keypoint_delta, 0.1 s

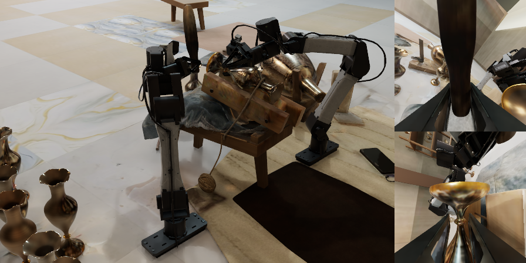R 95 463 1301, -89 28 -36, 12 91 40, 35. L -10 494 1432, 79 -4 62, 50 -54 -68, 33. Camera 851, 0 47 88, 100 0 0

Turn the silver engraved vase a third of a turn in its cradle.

R500490493499523506510526518 L500500500483518522517482478
